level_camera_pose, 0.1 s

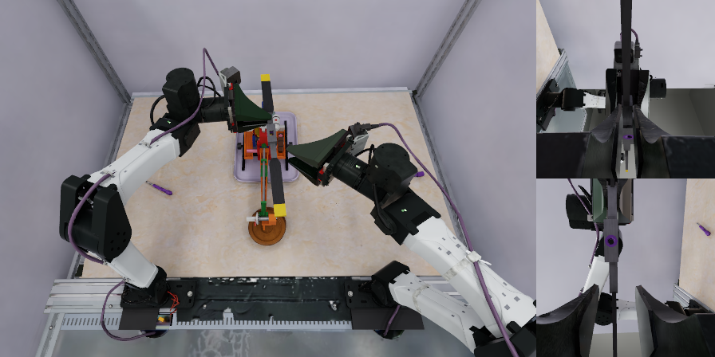R 44 512 347, -77 3 64, 5 100 1, 39. L -18 509 446, 100 1 9, 1 -100 -1, 10. Camera 855, -2 87 49, 100 2 0
R511628337423503564505600501039 L496627362600501509501400499010

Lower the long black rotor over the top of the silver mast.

R510625337423500564500600500039 L495626361600501509501400499000
